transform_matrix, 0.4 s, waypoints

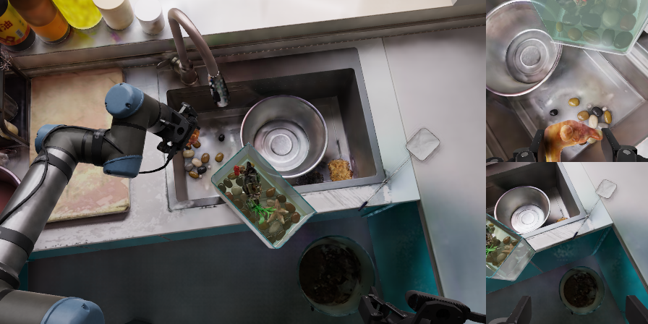R 377 -367 414, 48 0 -88, -1 -100 0, 88. L 680 135 115, 10 -34 -93, -93 30 -21, 58. Camera 362 -83 1216, 24 5 -97, 21 -98 0
right matrix: 0.879 -0.009 0.476 0.377 -0.007 -1.000 -0.004 -0.367 0.476 0.000 -0.879 0.414; gripper: 0.088
left matrix: -0.350 -0.932 0.100 0.680 -0.891 0.297 -0.344 0.135 0.291 -0.209 -0.934 0.115; gripper: 0.058

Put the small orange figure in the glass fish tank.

left matrix: -0.002 -0.982 0.187 0.610 -0.873 -0.090 -0.479 0.138 0.487 -0.164 -0.858 0.234; gripper: 0.017
